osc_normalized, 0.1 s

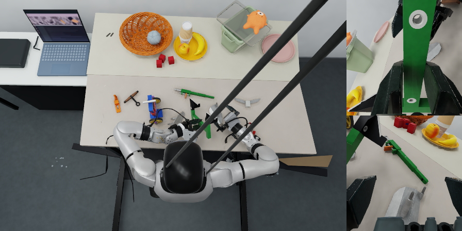R 299 -181 82, 76 60 -25, 65 -72 24, 81. L 237 -87 106, 43 -87 -22, -67 -15 -73, 20. Camera -37 39 1046, 31 0 -95, 1 -100 1

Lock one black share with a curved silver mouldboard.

[-0.006, -0.024, -0.055, 0.090, 0.091, -0.113, -0.99, 0.014, 0.014, 0.018, 0.007, -0.016, 0.004, 1.00]
